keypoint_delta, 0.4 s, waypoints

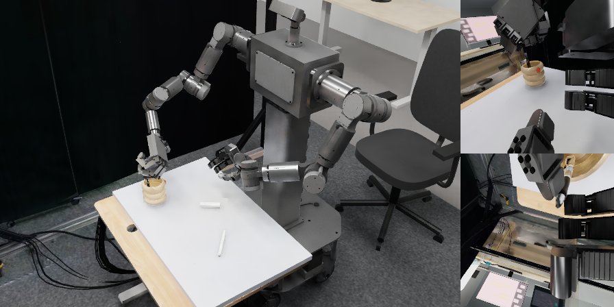R -369 1190 1616, -76 65 -5, -8 -2 100, 8, tips -62 -81 124, -61 -98 123, -33 -102 108, -5 -90 64. L -58 1223 1642, -72 60 -36, -42 4 91, 29, tips -58 89 122, -59 122 118, -37 148 126, -11 105 33. Camera 1367, 0 56 83, 100 0 0

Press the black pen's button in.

R505535503500502506501502497t500500500i500501499m500500500r500500500 L500500500498500504502500496t500500500i500500500m500500500r500500500
